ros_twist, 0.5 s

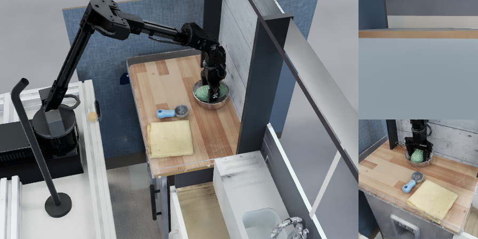R 389 58 27, 1 -1 -100, -1 -100 1, 49. Camera 121 -704 814, 16 65 -75, 97 -24 0

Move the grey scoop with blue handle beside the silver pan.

twist: {linear: {x: -0.010, y: 0.000, z: 0.075}, angular: {x: -0.01, y: -0.02, z: -0.01}}
gripper: {position: 0.050}
